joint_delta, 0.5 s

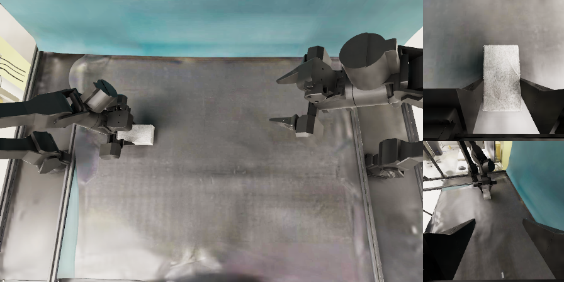R joints 0 69 74 -44 0 0, 74 -129 288, 17 76 -63, 98 -21 0, 86. L joints 22 65 23 -24 15 31, 88 260 22, 1 -47 -88, -100 1 -1, 51. Camera -170 -4 791, 29 2 -96, 2 -100 -2

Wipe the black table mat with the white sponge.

L395442471491460401493
